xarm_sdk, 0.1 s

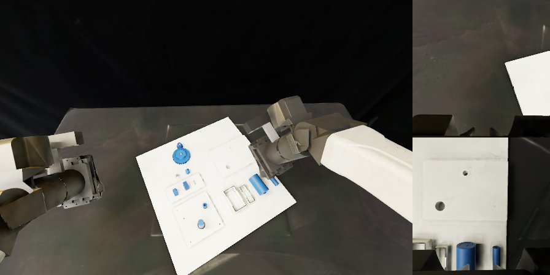R 361 -163 70, 29 16 -94, 44 -90 -1, 32. L 329 300 113, 57 9 -82, 15 -99 0, 21. Camera 173 26 553, 56 -3 -83, -7 -100 -1
right.set_servo_cartesian([361.3, -162.5, 70.1, -179.3, -19.4, 25.7])
right.set_gripper_position(371)
left.set_servo_cartesian([329.1, 299.6, 112.6, -179.8, -35.3, 8.5])
left.set_gripper_position(246)

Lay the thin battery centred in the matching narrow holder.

right.set_servo_cartesian([340.3, -200.7, 82.9, -180.6, -17.3, 26.2])
left.set_servo_cartesian([329.1, 299.6, 112.6, -179.7, -35.2, 8.5])
left.set_gripper_position(251)
